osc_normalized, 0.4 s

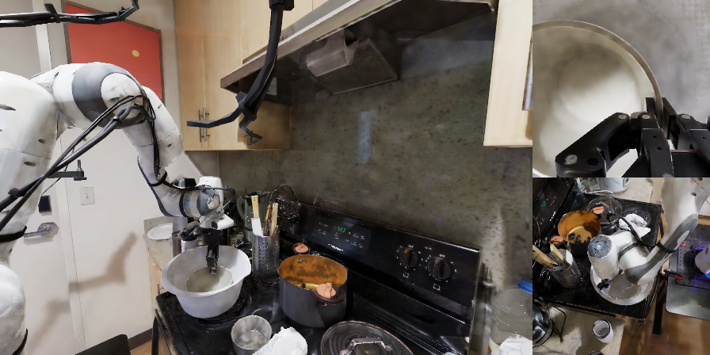R 480 242 78, -3 -6 -100, 58 82 -6, 8. Camera 145 -452 518, 64 75 -12, 76 -65 0

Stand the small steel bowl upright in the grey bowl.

[-0.009, -0.030, 0.313, -0.001, 0.003, -0.012, 0.48]
